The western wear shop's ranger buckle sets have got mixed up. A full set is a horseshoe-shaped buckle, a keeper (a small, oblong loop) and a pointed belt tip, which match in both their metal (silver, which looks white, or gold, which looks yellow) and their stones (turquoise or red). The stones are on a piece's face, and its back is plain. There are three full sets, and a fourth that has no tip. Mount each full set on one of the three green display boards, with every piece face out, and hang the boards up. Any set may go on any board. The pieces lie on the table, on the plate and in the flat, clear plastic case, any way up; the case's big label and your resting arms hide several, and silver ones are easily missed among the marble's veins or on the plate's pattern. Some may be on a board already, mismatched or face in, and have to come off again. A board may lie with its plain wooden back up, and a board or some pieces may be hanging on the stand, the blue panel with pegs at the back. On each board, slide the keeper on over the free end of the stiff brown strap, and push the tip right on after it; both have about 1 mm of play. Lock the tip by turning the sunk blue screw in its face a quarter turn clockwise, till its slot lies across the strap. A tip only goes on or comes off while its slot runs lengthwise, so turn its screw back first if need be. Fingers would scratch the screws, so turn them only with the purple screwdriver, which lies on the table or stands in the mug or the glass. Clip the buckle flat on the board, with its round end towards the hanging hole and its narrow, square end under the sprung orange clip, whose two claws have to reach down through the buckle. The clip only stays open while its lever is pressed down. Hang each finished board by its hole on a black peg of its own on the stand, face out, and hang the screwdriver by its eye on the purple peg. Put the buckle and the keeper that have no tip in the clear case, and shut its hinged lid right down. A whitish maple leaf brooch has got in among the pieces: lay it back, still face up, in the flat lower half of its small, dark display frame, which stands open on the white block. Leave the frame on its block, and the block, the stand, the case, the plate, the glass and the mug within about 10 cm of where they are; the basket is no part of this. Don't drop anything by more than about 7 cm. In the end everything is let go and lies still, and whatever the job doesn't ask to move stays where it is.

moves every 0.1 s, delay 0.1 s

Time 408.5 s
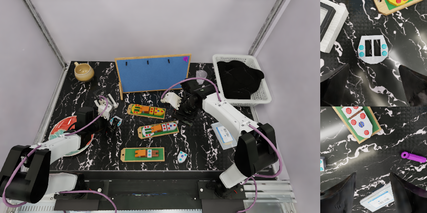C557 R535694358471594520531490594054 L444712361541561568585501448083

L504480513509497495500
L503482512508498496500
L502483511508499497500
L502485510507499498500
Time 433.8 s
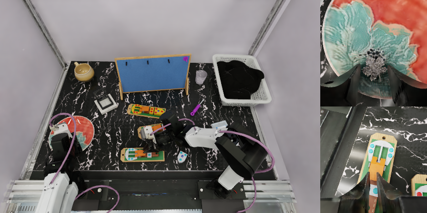C557 R485706321413542474471499596008 L398714332460563566589510545044

L501445539500483500490
L510454553501480499490
L513461561503477499490
L522470567507477501490
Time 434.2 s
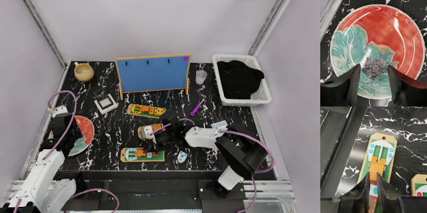C557 R485706321413542474471499596008 L401700344455567559585512551044

L528475571510477503490
L538483571514479505490
L544491569515480506490
L549501562516483506490
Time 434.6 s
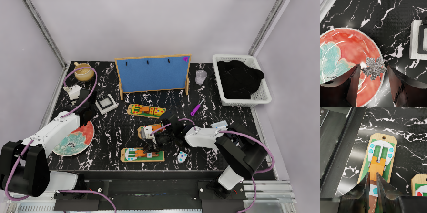C557 R485706321413542474471499596008 L413696367447565554578512562044

L553506558517485506490
L545507544516488504490
L538506532514490503490
L518498517511492502490
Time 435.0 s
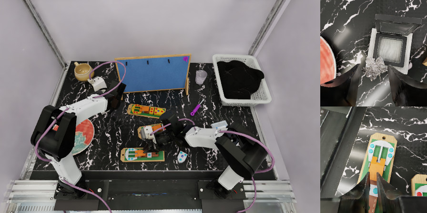C557 R485706321413542474471499596008 L431702384441559556572508569044

L506492509509493503490
L498489504507494503490
L498489503506495504490
L497490503505496504490
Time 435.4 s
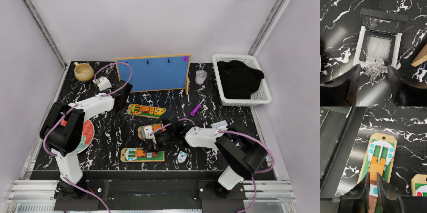C557 R485706322413542474471499596008 L435704387440556556570503572044

L498490503504497504490
L498492502503498504490
L499496501502499503490
hold
